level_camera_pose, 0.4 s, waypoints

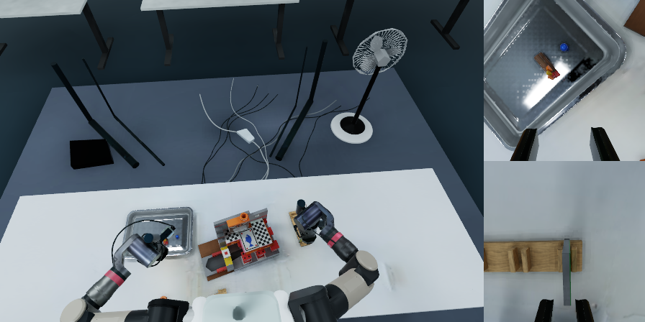R 281 1315 493, 9 99 4, 21 2 -98, 17. L -390 1257 414, -3 94 35, 76 25 -61, 46. Camera 1426, -1 82 57, 100 2 0
R570829373509599504521502402017 L402814353497594535576525439046

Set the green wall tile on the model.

R568828372500600500523500403017 L402814353497594534576524439046
